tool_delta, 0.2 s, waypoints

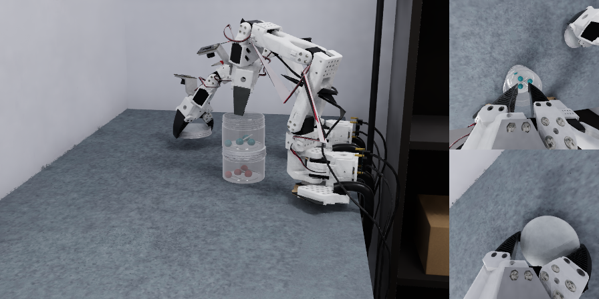R -93 353 1317, -52 84 16, 65 27 71, 89. L 29 250 1129, -15 98 17, 15 -14 98, 21. Camera 389, 0 28 96, 100 0 0

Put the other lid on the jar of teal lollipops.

R486483465503498494495 L506492481497506495499
